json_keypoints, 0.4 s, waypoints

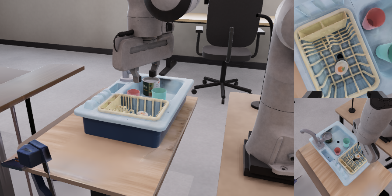R 354 -2 154, -1 0 -100, -42 -91 1, 47. Camera 132 657 384, 29 -87 -39, -95 -31 0
{"arm": {"points": [355.1, -2.3, 273.8, 367.8, 28.3, 153.6, 339.8, -33.0, 154.0]}}

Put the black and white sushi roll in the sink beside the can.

{"arm": {"points": [361.7, 0.2, 170.4, 382.3, 27.6, 50.4, 340.6, -27.1, 50.5]}}
